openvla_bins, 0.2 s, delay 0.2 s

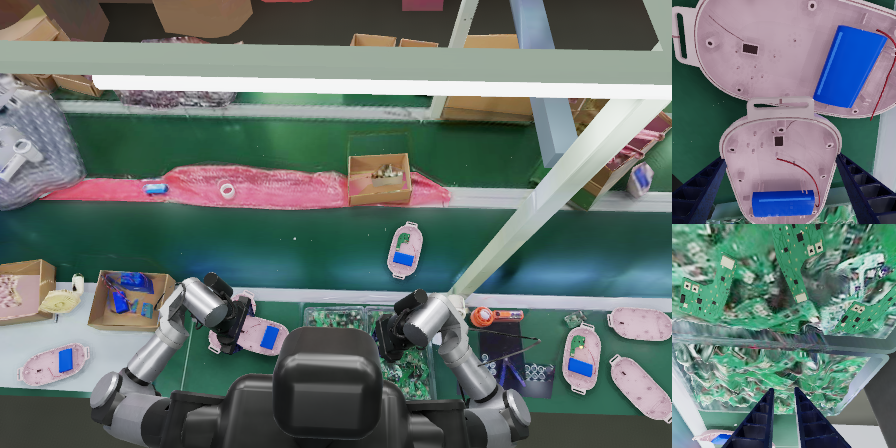R 102 343 1206, -33 45 83, 15 89 -43, 19. L -262 313 1259, 16 46 87, 25 -87 42, 93. Camera 1337, -1 -43 -90

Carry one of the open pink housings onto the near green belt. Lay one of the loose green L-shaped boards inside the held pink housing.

133 137 126 128 134 137 122 128 127 128 128 128 128 203
